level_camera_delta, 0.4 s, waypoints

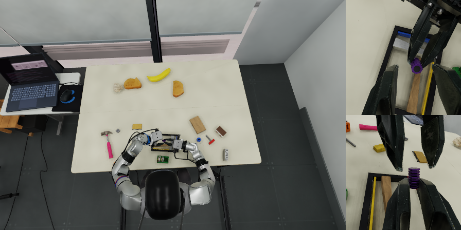R -45 1018 211, -95 18 26, 21 -25 95, 11. L -65 997 212, 68 72 14, 22 -2 -97, 38. Camera 1104, 0 94 35, 100 0 0

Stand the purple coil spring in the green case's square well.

R500500500500500500489 L500504498499501500462
